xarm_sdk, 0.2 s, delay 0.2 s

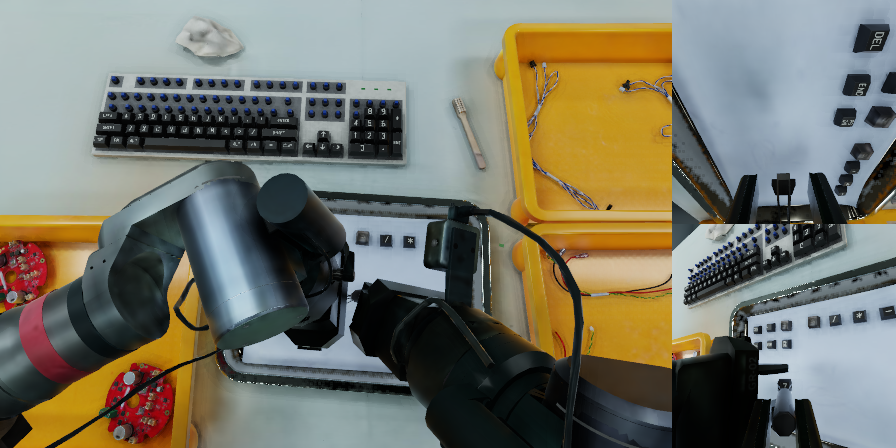R 199 -39 136, 50 40 -77, -7 -87 -49, 14. L 204 10 64, -2 -27 -96, 100 -8 0, 34. Camera 139 4 604, 29 1 -96, 0 -100 -1
right.set_servo_cartesian([198.9, -38.8, 136.2, -147.3, -23.7, -19.1])
right.set_gripper_position(259)
left.set_servo_cartesian([204.4, 9.9, 64.4, -180.0, 15.9, 85.2])
left.set_gripper_position(631)

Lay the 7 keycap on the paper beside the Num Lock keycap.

right.set_servo_cartesian([199.2, -38.6, 136.1, -147.3, -23.6, -19.1])
right.set_gripper_position(0)
left.set_servo_cartesian([204.4, 11.0, 64.2, -180.0, 15.9, 85.2])
left.set_gripper_position(0)
